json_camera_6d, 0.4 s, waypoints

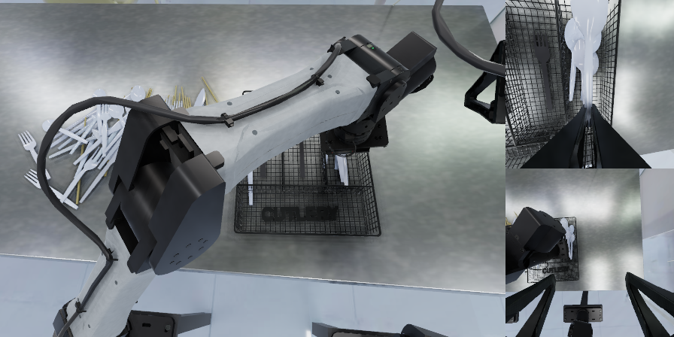R 275 -71 288, 7 -7 100, 100 4 -7, 98. L 177 -45 543, 21 22 95, 98 -7 -20, 8. Camera 560, -5 -43 -90
{"right": {"position": [0.275, -0.071, 0.288], "rotation": [0.038, -0.997, -0.068, 0.997, 0.042, -0.067], "gripper": 0.098}, "left": {"position": [0.177, -0.045, 0.543], "rotation": [-0.022, -0.974, 0.226, 0.978, -0.068, -0.198], "gripper": 0.008}}

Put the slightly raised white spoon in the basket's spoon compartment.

{"right": {"position": [0.275, -0.071, 0.288], "rotation": [0.037, -0.997, -0.068, 0.997, 0.042, -0.066], "gripper": 0.098}, "left": {"position": [0.183, -0.024, 0.578], "rotation": [-0.020, -0.970, 0.244, 0.983, -0.063, -0.172], "gripper": 0.002}}
